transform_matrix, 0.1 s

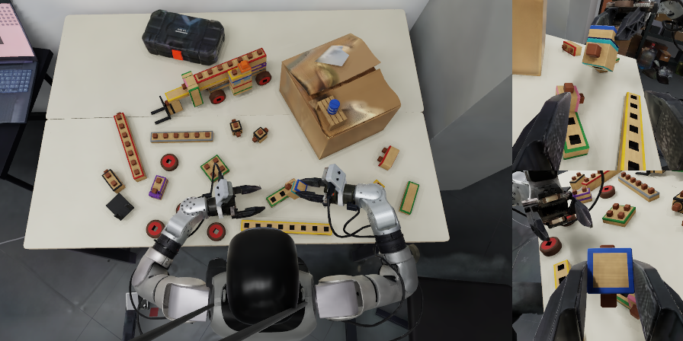R 266 -109 141, 25 92 -31, 92 -33 -23, 31. L 246 1 116, 14 -99 0, -96 -14 24, 55. Camera 14 3 1034, 32 0 -95, -2 -100 -1
right matrix: 0.316 0.916 0.248 0.266 0.225 -0.326 0.918 -0.109 0.922 -0.235 -0.309 0.141; gripper: 0.031
left matrix: 0.238 -0.961 0.144 0.246 0.036 -0.139 -0.990 0.001 0.971 0.240 0.001 0.116; gripper: 0.055

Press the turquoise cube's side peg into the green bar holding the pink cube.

right matrix: 0.285 0.948 0.142 0.261 0.122 -0.183 0.976 -0.089 0.951 -0.261 -0.167 0.154; gripper: 0.000
left matrix: 0.240 -0.967 0.082 0.246 0.188 -0.037 -0.981 0.000 0.952 0.251 0.173 0.132; gripper: 0.056
